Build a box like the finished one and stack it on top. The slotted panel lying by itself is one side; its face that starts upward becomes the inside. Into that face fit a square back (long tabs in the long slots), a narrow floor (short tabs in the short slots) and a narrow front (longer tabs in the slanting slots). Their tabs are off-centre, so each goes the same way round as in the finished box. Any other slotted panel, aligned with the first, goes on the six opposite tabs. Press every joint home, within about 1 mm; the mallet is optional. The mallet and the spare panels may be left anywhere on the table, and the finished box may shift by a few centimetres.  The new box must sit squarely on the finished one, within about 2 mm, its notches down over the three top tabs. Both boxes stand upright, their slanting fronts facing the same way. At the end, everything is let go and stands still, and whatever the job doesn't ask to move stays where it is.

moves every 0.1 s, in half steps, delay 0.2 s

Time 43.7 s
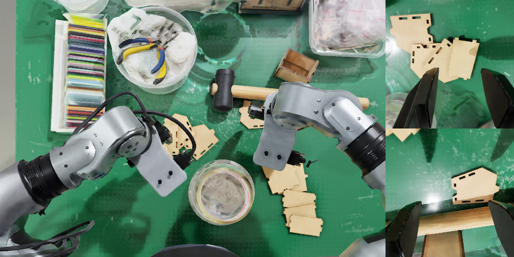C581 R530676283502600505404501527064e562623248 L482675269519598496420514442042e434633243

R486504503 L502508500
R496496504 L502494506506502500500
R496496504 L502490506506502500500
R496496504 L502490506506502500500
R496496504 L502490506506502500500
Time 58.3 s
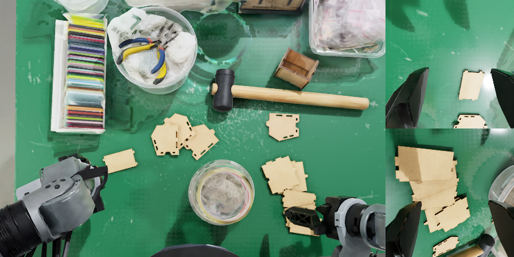C581 R543676243459591508409459495064e577618205 L453675254491600503464494593062e432612228

R508512471467514457500
R508510473469514462500
R508506478478512470500
R503504484483508479500
R503502490493504489500
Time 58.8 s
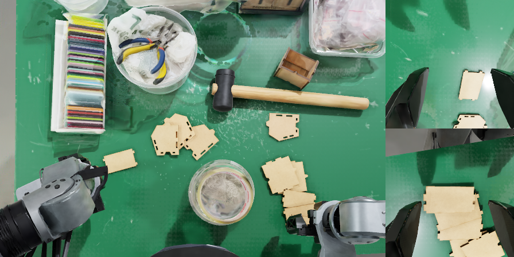C581 R546680236490598484401491511064e578619213 L453675254491600503464494593062e432612228

R498500494496502496500
R500500498
hold
hold
hold
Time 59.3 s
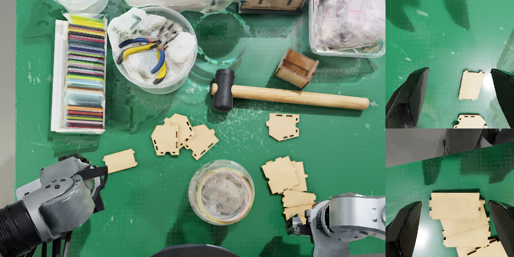C581 R546681235496598480401499514064e578620216 L453675254491600503464494593062e432612228

hold
R498506496500500502500
R498514496502500504500
R500520498
R502524500
